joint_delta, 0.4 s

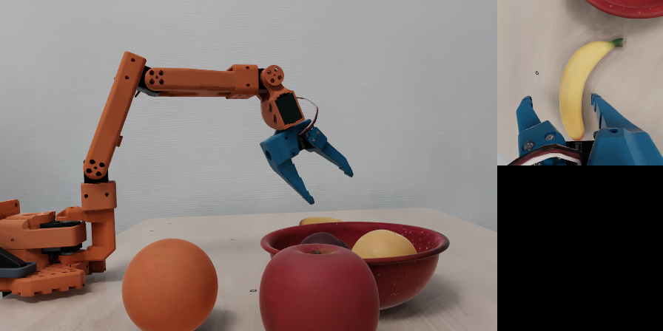R joints -21 22 -21 68 1, 278 102 83, 35 12 -93, -88 -31 -37, 58. Camera 225 -461 138, -6 100 -3, 100 6 -5

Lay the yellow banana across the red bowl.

R452517530432413498
